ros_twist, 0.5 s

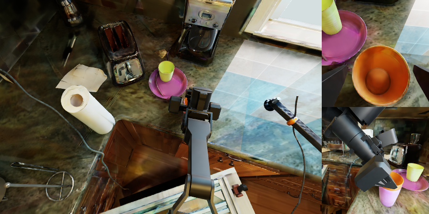R 395 -209 111, 62 -32 -71, -46 -89 0, 86. Camera 149 2 758, 38 -11 -92, -29 -96 0

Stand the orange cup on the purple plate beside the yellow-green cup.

twist: {linear: {x: 0.006, y: -0.003, z: -0.009}, angular: {x: 0.00, y: 0.00, z: 0.00}}
gripper: {position: 0.086}
